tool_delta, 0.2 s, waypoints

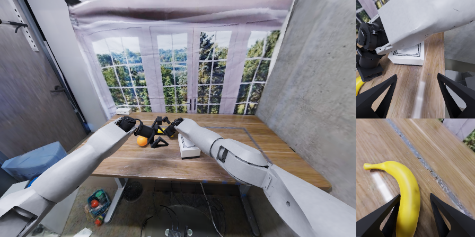R -80 554 735, -46 69 55, 62 -20 76, 65. L -72 417 483, 81 57 17, 20 0 -98, 89. Base. Camera 574, 0 51 86, 100 0 0

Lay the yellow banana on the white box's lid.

R502498502500500500501 L500500500500500500499 B500500500
